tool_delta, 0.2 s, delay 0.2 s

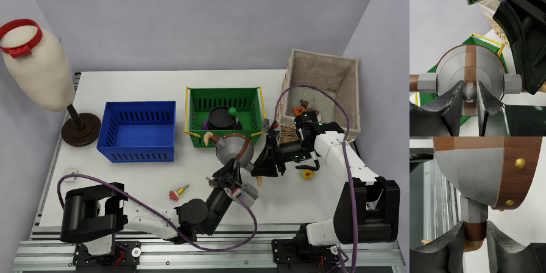R 148 776 372, -93 36 -4, 14 44 89, 24. L 82 711 355, 54 -18 82, 76 51 -39, 15. Camera 941, 0 85 53, 100 0 0

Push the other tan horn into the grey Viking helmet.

R483492497496503510519 L498509499496501500485
